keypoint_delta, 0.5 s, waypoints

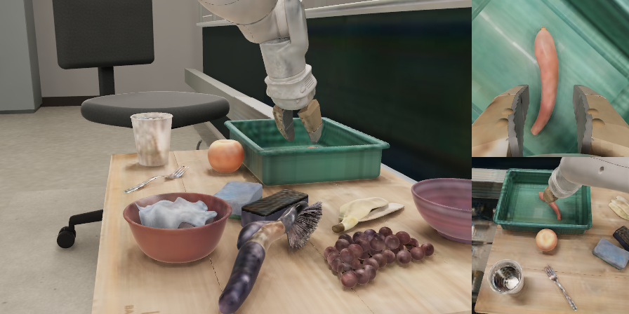R 142 220 1038, 26 92 31, 81 -4 -58, 69. Camera 288, 0 25 97, 100 0 0

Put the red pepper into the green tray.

R494439443495499504503500500
